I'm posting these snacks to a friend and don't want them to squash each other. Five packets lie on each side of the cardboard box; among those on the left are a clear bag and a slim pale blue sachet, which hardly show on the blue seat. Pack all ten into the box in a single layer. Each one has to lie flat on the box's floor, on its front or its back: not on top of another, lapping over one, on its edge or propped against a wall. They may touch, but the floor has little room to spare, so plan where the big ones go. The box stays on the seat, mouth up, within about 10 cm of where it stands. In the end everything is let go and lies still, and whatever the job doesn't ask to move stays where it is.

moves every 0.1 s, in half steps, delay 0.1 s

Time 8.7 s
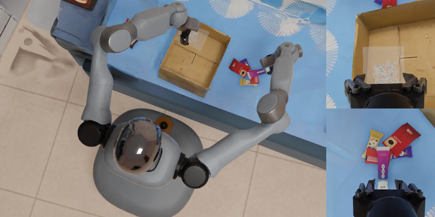C579 R626925387500600510470491595048e598806305 L534913426530595507459519411091e448796374

R494548494e508536502 L510588515
R496540500 L504576512e503574519
R501526502 L504550512e492560515
R503518501 L508534502
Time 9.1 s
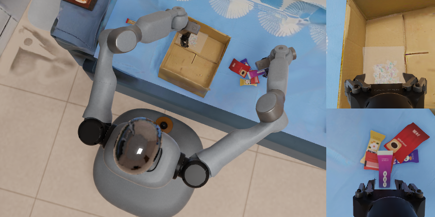C579 R625934386501600508470492595048e598812307 L535931429530595506459519411091e451810378

R501508502 L507514501
L503504501
L504498500
L504498500
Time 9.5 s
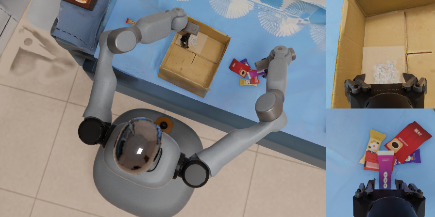C579 R625935386501600509470492595048e598813307 L536933429530595506460519410091e451814379

L506498499
L505498497
L504500498
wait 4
R500500500500500500494 L502500499500502500514
R500500500500500500494 L502500499500502500510
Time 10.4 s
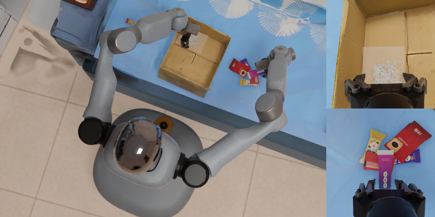C579 R625935386501600509470492595047e598813307 L536933429530595506459519411092e451814379

R500500500500500500488 L500500500500500500508
R500500500500500500488
R500500500500500500488
R500500500500500500488
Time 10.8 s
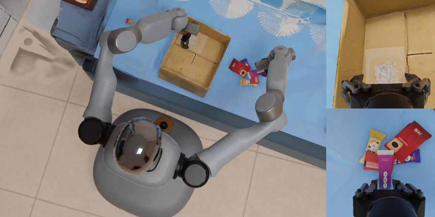C579 R625935386501600509470492595032e598813307 L536933429530595506459519411100e451814379

R500500500500500500488
R500500500500500500494
R500500500500500500494
R502484499500500500494 L498480496
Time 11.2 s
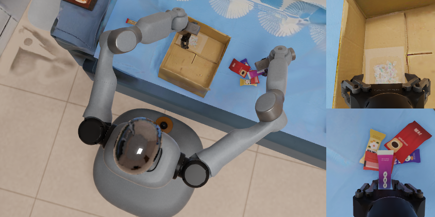C579 R625935386501600509470492595032e598812307 L536933429530595506459519411100e450812379

R503466501500500500504 L496458493
R489436506500504500500 L491420491
R477420508500506500500 L484396488e447444494
R443416517500512500500 L461386496e430440492
